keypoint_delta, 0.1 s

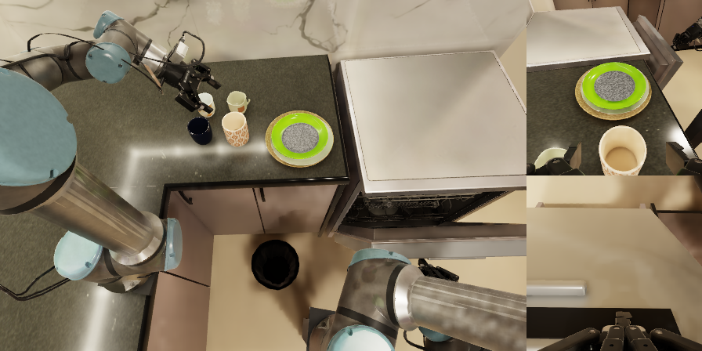R 426 914 137, -1 65 76, -100 0 -1, 0. L -185 617 562, 69 72 -12, -17 0 -98, 87. Camera 1662, -6 89 44, 100 7 0

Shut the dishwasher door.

R500490524496499500505500500 L500500500499500496501500504
